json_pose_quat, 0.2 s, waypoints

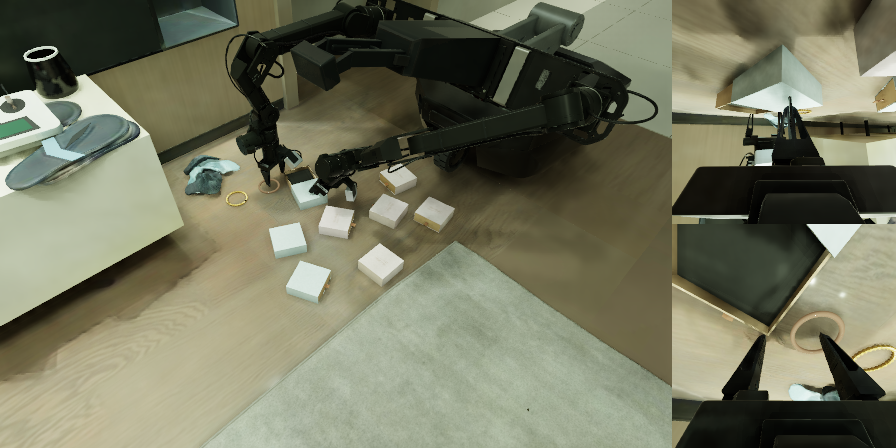R 301 -348 25, -1 0 -100, 96 30 -1, 70. L 268 -190 51, 33 -55 -77, 85 53 -1, 0. Camera 862 617 948, -45 -52 -73, -76 65 0
{"right": {"position": [0.301, -0.348, 0.025], "rotation": [0.007, -0.593, -0.805, 0.002], "gripper": 0.070}, "left": {"position": [0.268, -0.190, 0.051], "rotation": [0.297, 0.456, 0.822, -0.168], "gripper": 0.000}}

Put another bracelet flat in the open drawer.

{"right": {"position": [0.302, -0.352, 0.014], "rotation": [0.004, -0.596, -0.803, 0.001], "gripper": 0.028}}
